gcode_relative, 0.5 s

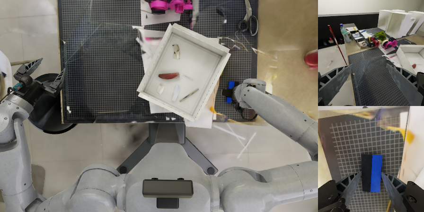R 262 -295 15, -1 0 -100, 11 99 0, 46. L 359 390 283, 76 -33 -56, -40 -92 0, 83. Camera 287 4 1049, -8 3 -100, 0 -100 -3

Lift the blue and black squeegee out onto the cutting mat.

T1 G91 G1 X-0.2 Y0.3 Z0.3 A0.0 B0.0 C0.0 S60.8
